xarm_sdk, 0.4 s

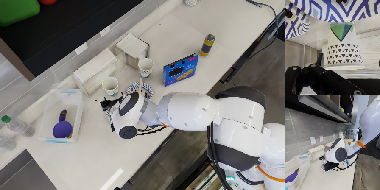R 673 253 104, 76 -25 -59, 35 94 5, 88. Camera 210 430 1043, 35 -28 -89, -64 -77 -1
arm.set_servo_cartesian([672.8, 252.8, 103.6, 175.3, 53.5, 155.9])
arm.set_gripper_position(850)

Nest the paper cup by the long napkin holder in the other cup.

arm.set_servo_cartesian([691.0, 247.5, 98.8, 178.4, 55.5, 158.7])
arm.set_gripper_position(847)
